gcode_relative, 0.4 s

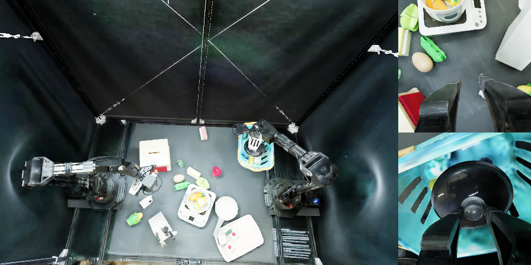R 251 -314 122, -3 -13 -99, 92 -39 2, 25. L -6 195 156, -25 -56 -79, -91 42 -1, 24. Camera -232 29 1236, 44 -3 -90, 3 -100 5

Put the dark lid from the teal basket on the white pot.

T1 G91 G1 X-10.7 Y10.9 Z32.5 A0.0 B0.0 C0.0 S17.3
T2 G91 G1 X0.0 Y0.0 Z0.0 A0.0 B0.0 C0.0 S23.5
